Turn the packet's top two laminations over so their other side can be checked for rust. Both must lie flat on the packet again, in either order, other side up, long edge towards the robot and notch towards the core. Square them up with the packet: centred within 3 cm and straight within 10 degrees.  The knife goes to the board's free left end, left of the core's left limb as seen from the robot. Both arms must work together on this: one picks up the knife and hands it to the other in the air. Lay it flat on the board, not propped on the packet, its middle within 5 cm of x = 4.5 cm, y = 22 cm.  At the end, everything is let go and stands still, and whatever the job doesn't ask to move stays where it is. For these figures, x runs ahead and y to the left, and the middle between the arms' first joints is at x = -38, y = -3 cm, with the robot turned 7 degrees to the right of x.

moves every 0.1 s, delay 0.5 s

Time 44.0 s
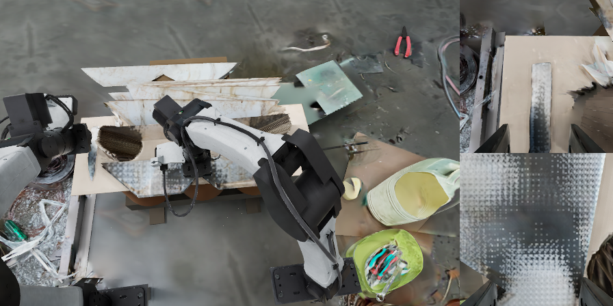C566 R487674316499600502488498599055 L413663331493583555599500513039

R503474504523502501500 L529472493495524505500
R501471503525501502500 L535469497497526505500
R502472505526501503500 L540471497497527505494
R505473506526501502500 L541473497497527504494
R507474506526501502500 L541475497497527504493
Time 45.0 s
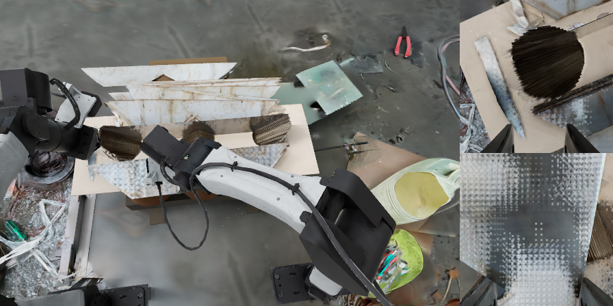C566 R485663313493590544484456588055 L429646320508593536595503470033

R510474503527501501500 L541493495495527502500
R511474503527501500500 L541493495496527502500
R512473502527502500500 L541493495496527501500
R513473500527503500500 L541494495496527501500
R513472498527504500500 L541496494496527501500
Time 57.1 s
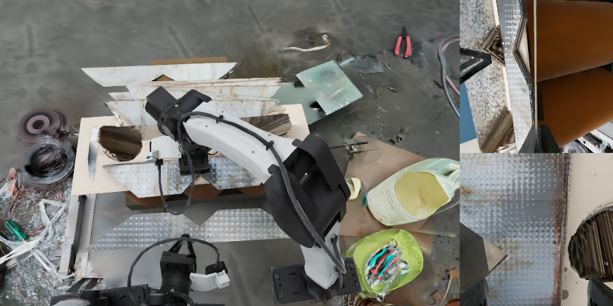C566 R486666317500600506487494599066 L484664270508551586498586449002

R503509495497500500500 L501489505507498498499
R500504498 L500492504506499499499
L500495503504499500499
L499498501
L500499500
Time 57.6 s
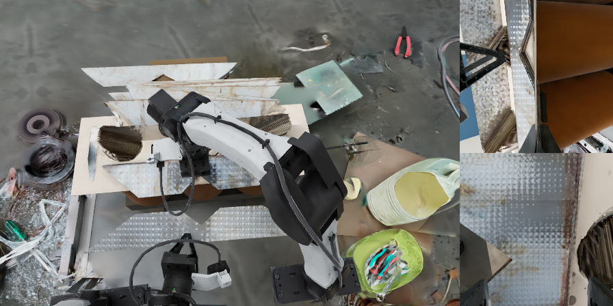C566 R487669316502600502488498599066 L485662270507547588501588452002

hold
hold
hold
hold
hold
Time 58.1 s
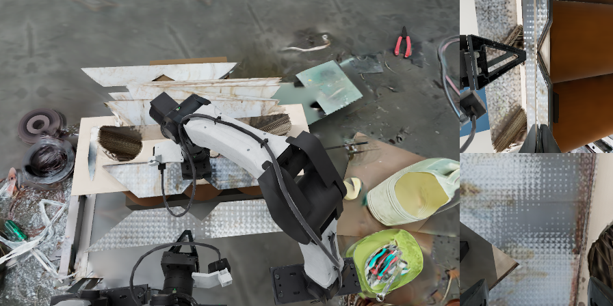C566 R487671315501600500488500599066 L485660272507542591503591458002

hold
R500504502
R499508503500499499500
R499510503
R500509503
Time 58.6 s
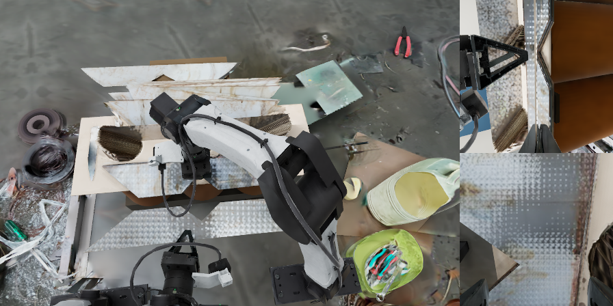C566 R487671315501600500488500599066 L485660272507542591503591458002

R500507503
R501503502
R502505501
R501506501
R501506501
R502505501
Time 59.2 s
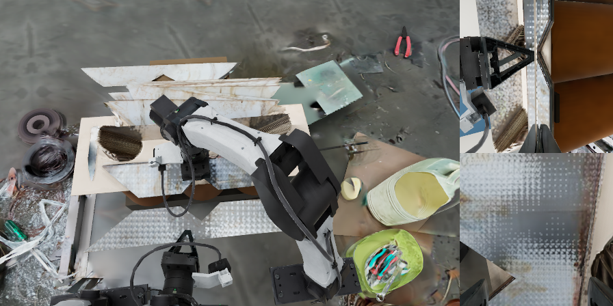C566 R487674315502600500488501599066 L485660272507542591503591458002

R502503501
R502503501
R501502501
hold
hold
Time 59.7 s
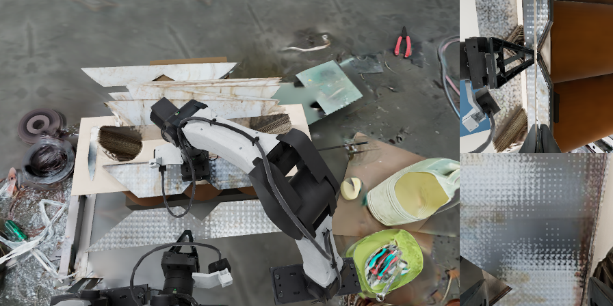C566 R487676315501600500488500599066 L485660272507542591503591458002

hold
hold
hold
R501500502
hold
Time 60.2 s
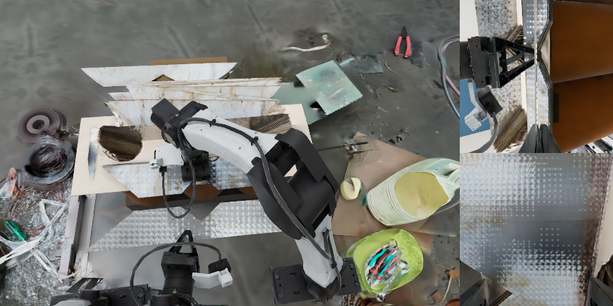C566 R487677315502600500488501599066 L485660272507542591503591458002

hold
hold
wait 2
R500498501
R500498501
R499498502500500501494
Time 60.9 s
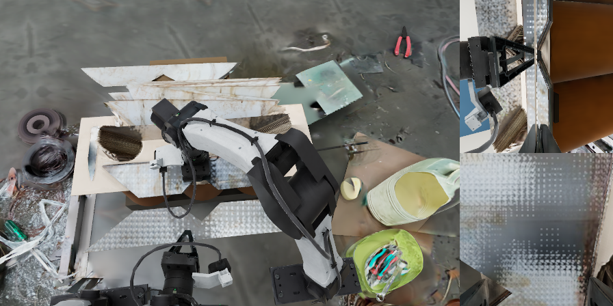C566 R487677315502600500487501599066 L485660272507542591503591458002

R499498503500500501494
R499498502500500501488
R498498501500500501488
R497498500500500501488
R497498499500501500488
R498498499500501500494
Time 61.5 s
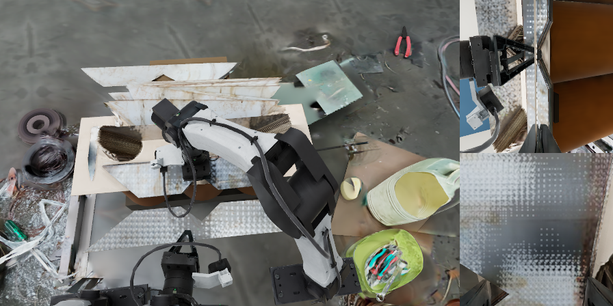C566 R487678316502600500487500599062 L485660272507542591503591458002

R497498500500502501494
R497499500500502501494
R497498500500502501504
R497499500
R497499500
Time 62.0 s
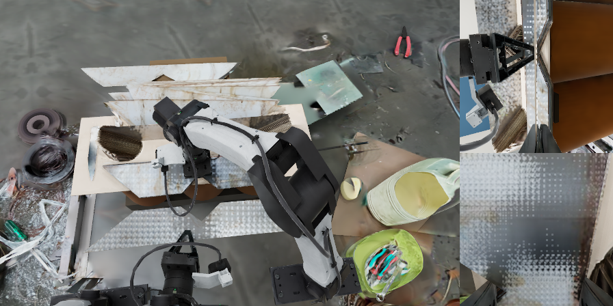C566 R488678317502600500485500599055 L485660272507542591503591458002

R497499500
R498499500
R498499500
R499499501
R499499501
hold
R498499500
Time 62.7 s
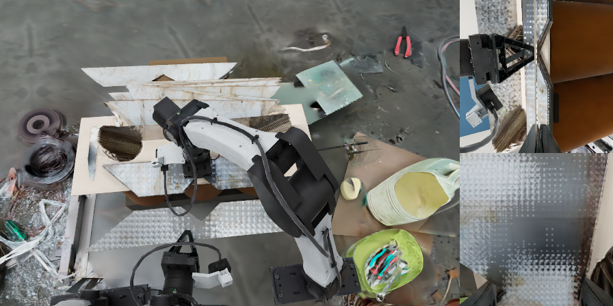C566 R488678316502600500488500599055 L485660272507542591503591458002

R499499500
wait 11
R498491501501499502500
R496484503503499503500
R495479503504499504500
R495475503505499505500
R495470501506499506500
R495466498507500507500
R502457498512500507500
R512455497516501504500
R518461496515502501500
R524462501520503499500
R528464505523504498500
R533464509526504497500 L498503515
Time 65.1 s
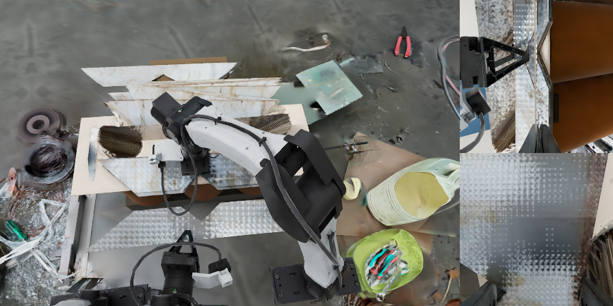C566 R485672317496600505488495599055 L485660272507542591503591458002

R533464514527504497500 L496506529502500500499
R528475511520504495500 L489507526502501506499
R529478511520503494500 L481511528502504515499
R530478513522503494500 L485514532501504513499
R528481509518502494500 L487511525500504513499
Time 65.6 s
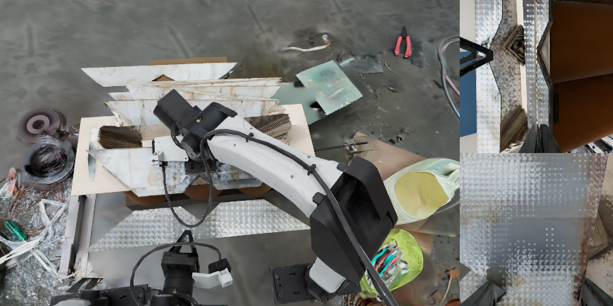C566 R488656317488596527488472595055 L486660272508542590505590458002

R529476511520503494500 L487516524499506516499
R530474514523503495500 L490519528498506513499
R528480510518503494500 L491517523498505512499
R524488505511504493500 L492519519497507513499
R520496503506504494500 L495517518497507509499
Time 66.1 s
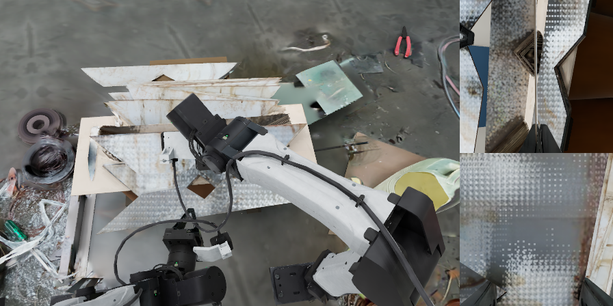C566 R494646322486585551490447584055 L486660285508536593516592463002

R517500502505504495500 L495515520498506507499
R516500501504504496500 L497515514497506507499
R516498501504505496500 L498515509497507506499
R513497502503504497500 L500514507498506504499
R509497502502503498500 L501513506499505502499
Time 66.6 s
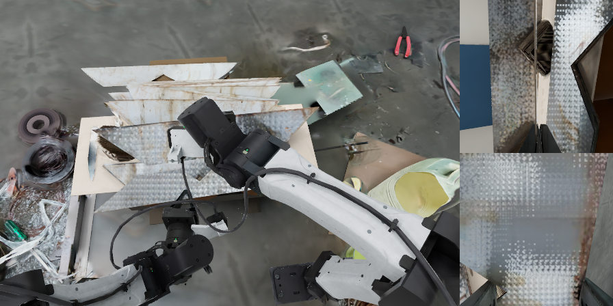C566 R498638326486574566489432573055 L483662297505534594509593466002

R506500500 L499513504498505503499
R503502499 L499511504498505502499
R501502499 L500508503499504501499
L500510502498504501499
L500511502498504501499
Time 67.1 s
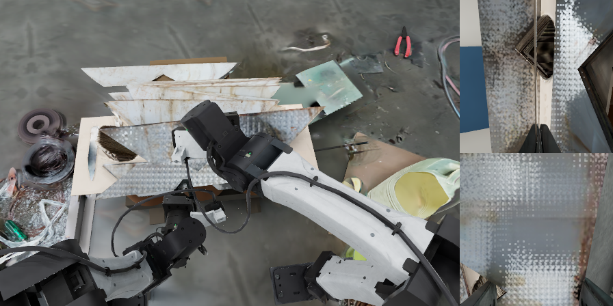C566 R501638326490572569488430571055 L481666303504534594505594466002

L500507501498504500499
L501505500498504500499
L502502499499504500499
L502502499499504500499
L501502499499504500499
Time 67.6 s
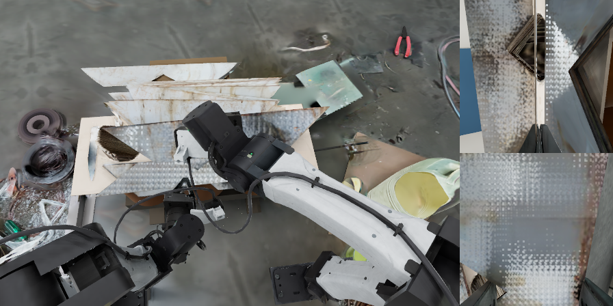C566 R502638326491571570488430570055 L481669305504534594503594466002

L501502499499504500499
L500503498499503500499
L500504498
L499503498
L499502499
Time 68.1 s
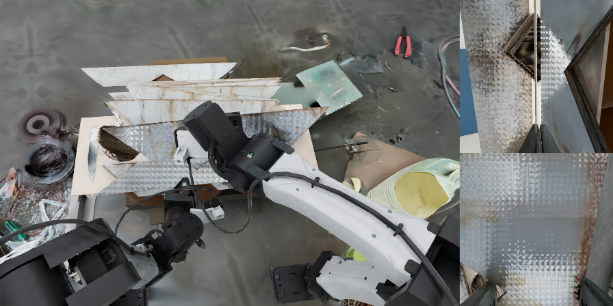C566 R502638326492571570488430570055 L481670306505534594503594466002

L499502499
L499502499
L500502499
hold
hold
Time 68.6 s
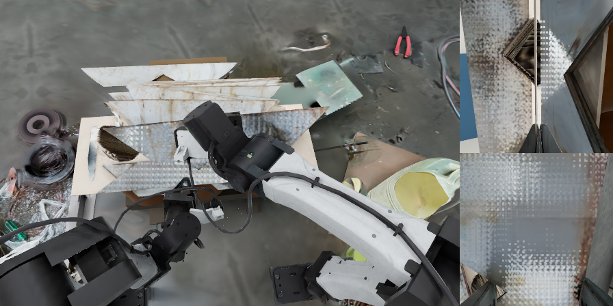C566 R502638326492571570488430570055 L481670306507534594503594465002

hold
L500501499499500501540
L500501499499500501540
L500500500500500500540
L501497500501500499539
L500500499499500500530
L502508497497502502512
L502512496495503502500
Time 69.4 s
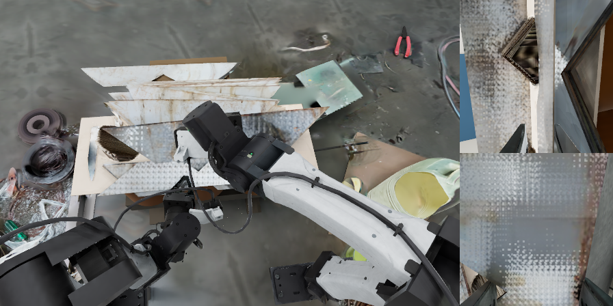C566 R502638326491571569488430570055 L481671306507535593502593465029

L502513496495503502500
L502513496495503502500
L503514490495503502500
L504516484495503502500
R501501500502500500500 L503514471495503502500
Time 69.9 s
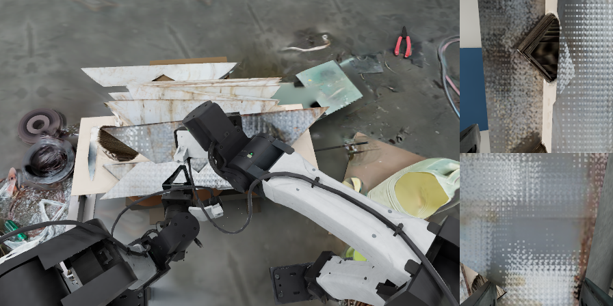C566 R502638326491571569488430571055 L480667307505530595505595470078

R502503499504500500500 L503513458494503502500
R503506498505501499500 L503510452493504500500
R507511495507501497500 L496480468494501491500
R510511496511502497500 L491460480491499486500
R509506496509501498500 L495463491494498483500
R510506497509501497500 L499463500492501481489
R509506499510501499500 L494465504485503486489
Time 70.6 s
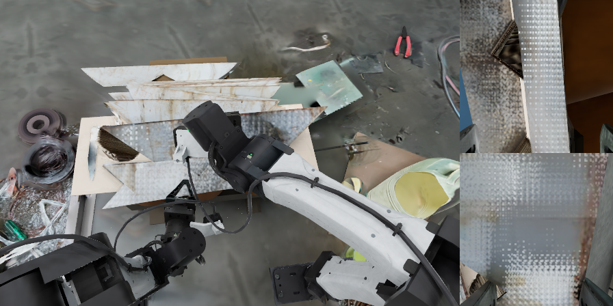C566 R502638327490570570489429569055 L481673296508539592493592461080

R508505498508501498500 L499467504489504487495
R509507497507501497500 L507460506490507484490
R507506499509500499500 L500462504485509489490
R507505498508500499500 L501467504489508491495
R508507495508501497500 L507459507489510488489
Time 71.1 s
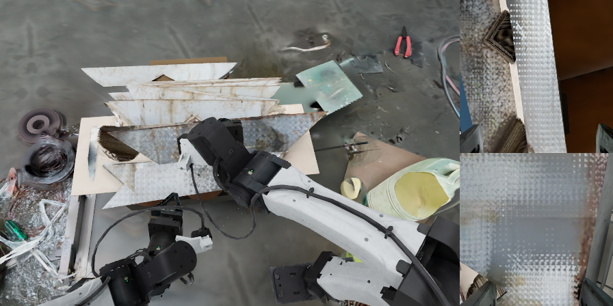C566 R503643327491563577490422562055 L474666288509553584496585447072

R506506495511501498500 L502461506484510490489
R504506490512501499500 L501455511481509490485
R505508486512501498500 L507453515482510489490
R504507482513501498500 L511459518481509490485
R502505480513502498500 L512462520481507491489
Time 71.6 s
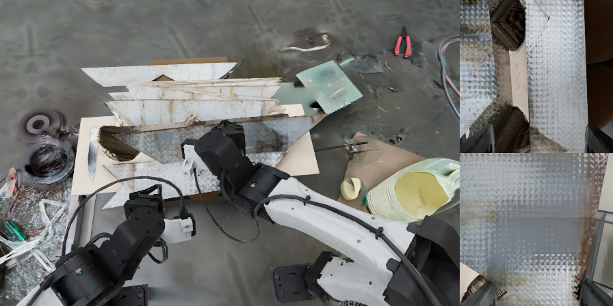C566 R504646328490555583490417555055 L469654290516567573504573432057

R501505478513502498500 L514463523481505492488
R500506478513502498500 L514464524482503493493
R499508478512503496500 L517467526483501494500
R497509477511503494500 L519471525483499496500
R494503479511504495500 L523479521484497498500
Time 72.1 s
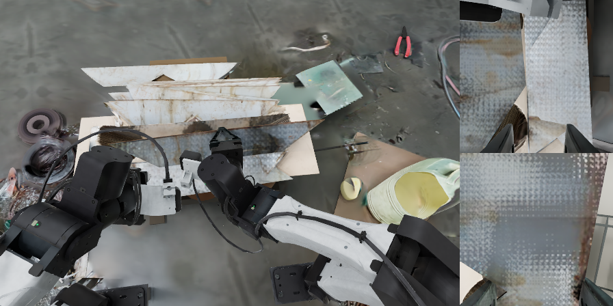C566 R502647324486540591493408539055 L465641295522585548507548412032

R494499482511504495500 L524485517486496498500
R497498486509505495500 L522490512489495498500
R500498491506505495500 L521493507491496498500
R501496494505505496500 L518495503493497498500
R499492496504504499500 L516496501494497499500
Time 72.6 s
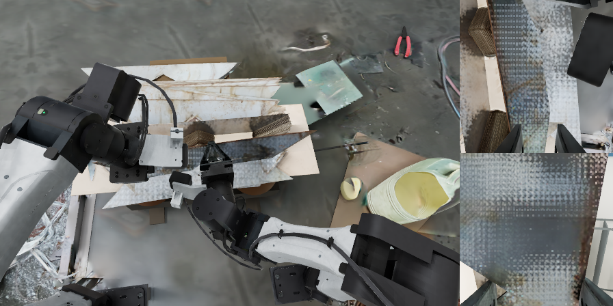C566 R496646315482522596497402522055 L469631304523596518507517402023

R496492496504503500500 L515497500494497499500
R495491497504503501500 L514497501495497499500
R494492496503502501500 L513497501496498498500
R494492496503502500500 L513497500496498498500
R494492497503502501500 L512497500496498498500
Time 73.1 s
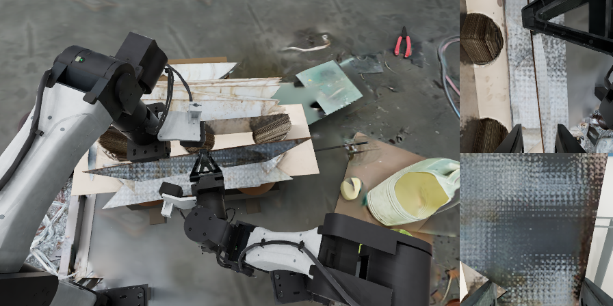C566 R492644311484513598495401512055 L475630308521598503510501401023

R496494498 L510497500497498498500
R498497498 L508496500
R498498498 L506495499
R498498498 L506495499
R498498498 L506495499
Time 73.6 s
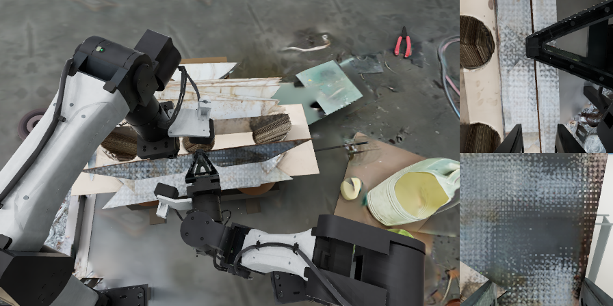C566 R490642310485509599496400508055 L478631308519598497512494401023

R498498498 L506495499
R498499499 L505496500
L503499500
hold
hold
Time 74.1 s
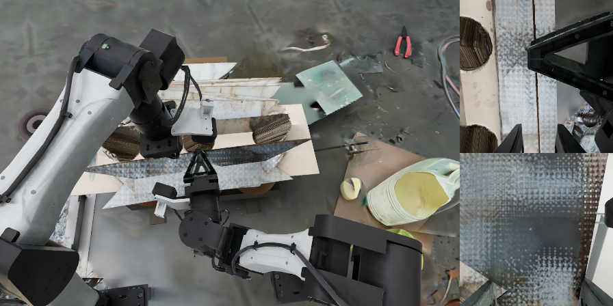C566 R490641310486508599495400507055 L479631308519598495513493401023

hold
hold
L501507500
L503512499
L502516497
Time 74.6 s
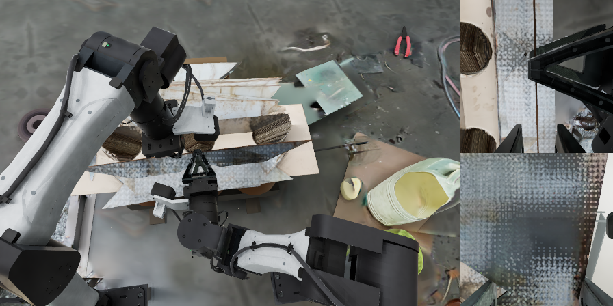C566 R490641310487507599496400507055 L480630308521598495514492401023

L501516496
L499509496
L499507496
L500507497
L500508496
L500508496502500500500
L499505496
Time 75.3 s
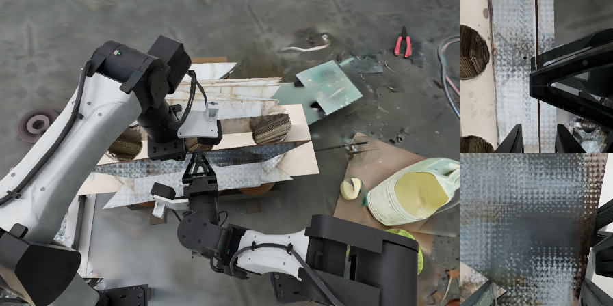C566 R490641310487507599496400507055 L482634308521598494514491401023

L498500495
L498497495
L498497495502500500477
L498497495502500500477
L498496496502500500495
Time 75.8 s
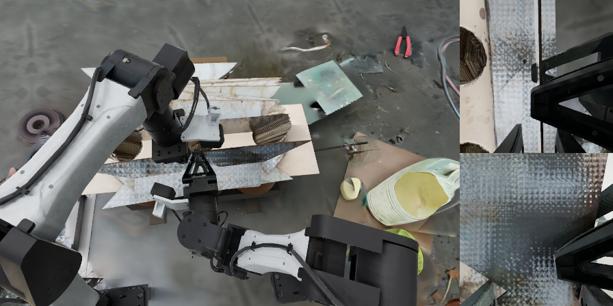C566 R490641310487507599496400507055 L482639308521598494514491401023

L497496497
L497496497
L497496497
L497496497
L498497498
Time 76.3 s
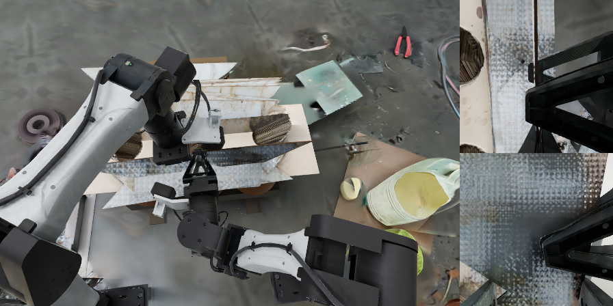C566 R490641310488507599496400506055 L483639308520598494514491401002

L499497498
R502501500 L500498499
R502501500 L500498499
R502501500 L500498499
R502501500 L500498499
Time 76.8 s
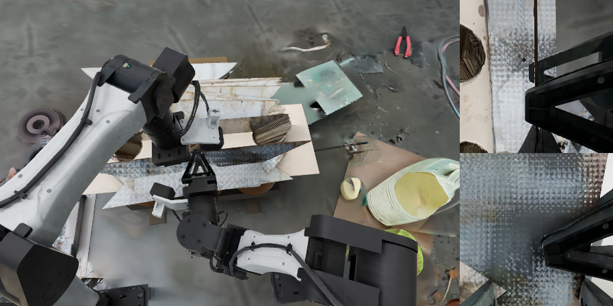C566 R489640310487507599497400506055 L482639308520598495515492401002

L500498499
L501498500
L501498500
L501498500
R501501500500500500514 L501498500
R501501500500500500511 L501498500
R501501500500500499506
hold
L500503501
L500503501
